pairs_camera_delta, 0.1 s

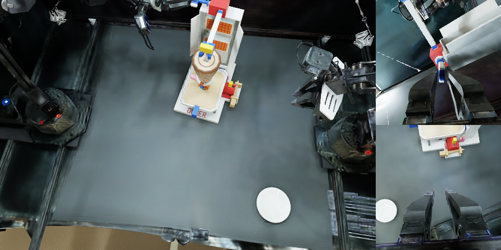R 279 -67 668, -49 11 87, 41 -84 34, 19. L 16 -330 676, 96 28 -9, 12 -8 99, 9. Camera 802, 1 -38 -93

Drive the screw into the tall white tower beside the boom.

R: position x=+0 y=+0 z=+0 rotation rx=+0.0 ry=+0.0 rz=-0.1 grip=+1 | L: position x=-2 y=+0 z=+2 rotation rx=+26.1 ry=+8.2 rz=-3.0 grip=-9
